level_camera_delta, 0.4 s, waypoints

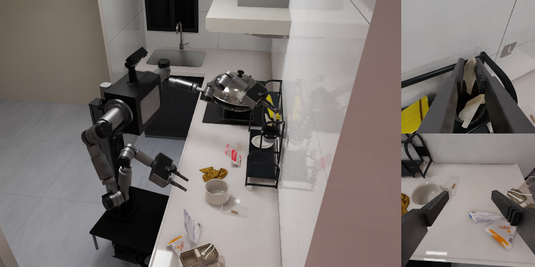R -72 1126 1225, 79 61 -7, -9 0 -100, 60. L 391 939 1582, 77 44 -46, -53 5 -85, 14. Camera 1398, 0 56 83, 100 0 0

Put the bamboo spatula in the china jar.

R500500500500500500501 L492403502498500494486
